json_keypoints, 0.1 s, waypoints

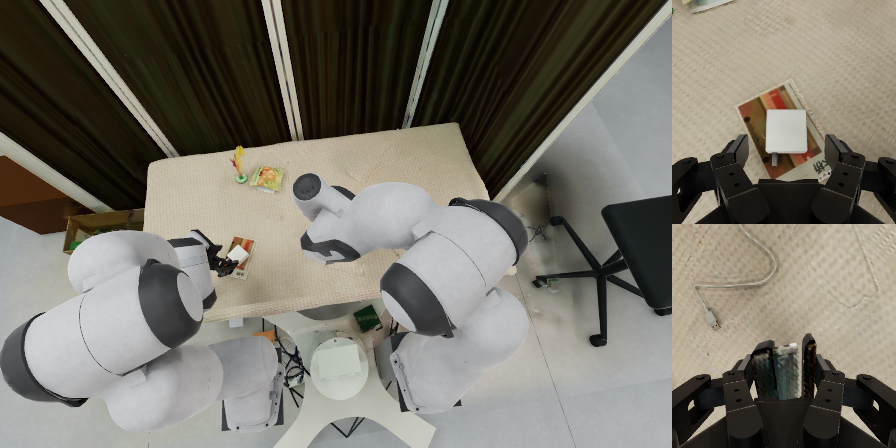R 413 -11 95, 13 -13 -98, -69 70 -19, 51. L 342 317 76, 36 -38 -85, -72 -69 0, 68. Camera -22 -8 1104, 39 -2 -92, -9 -100 -1
{"right": {"points": [397.3, 5.4, 213.3, 437.7, -35.6, 102.2, 388.9, 14.5, 88.8]}, "left": {"points": [298.4, 363.2, 178.0, 310.1, 287.0, 76.1, 373.9, 348.0, 75.9]}}

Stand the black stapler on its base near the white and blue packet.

{"right": {"points": [393.7, 0.1, 222.5, 437.2, -20.5, 111.4, 411.0, -5.8, 102.8]}, "left": {"points": [298.5, 363.3, 178.0, 310.1, 286.8, 76.2, 373.8, 347.9, 75.9]}}
